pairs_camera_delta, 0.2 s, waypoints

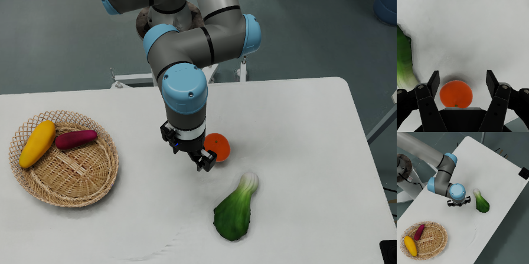R -24 65 854, -1 48 88, -78 -55 29, 72. Camera 887, 1 -47 -88

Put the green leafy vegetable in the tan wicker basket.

position x=+120 y=+36 z=+4 rotation rx=+0.1 ry=-3.4 rz=-6.3 grip=-1
